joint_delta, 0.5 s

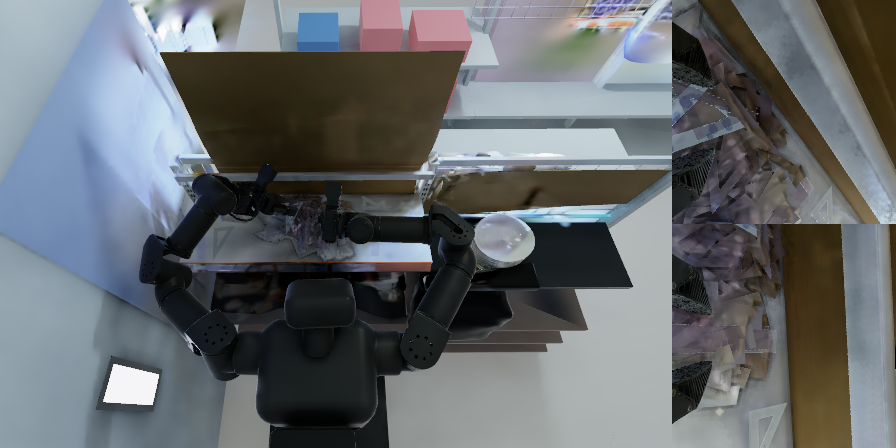R joints -98 -34 97 -119 -143 -3 -83, 502 -38 69, 60 -4 -80, -7 -100 0, 45. L joints -73 48 -53 -95 86 72 0, 555 122 54, 38 -53 -76, -68 -71 16, 58. Camera -134 -42 1161, 48 0 -88, 0 -100 0

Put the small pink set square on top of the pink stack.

R449510573494478458544499 L505498488504482484487499
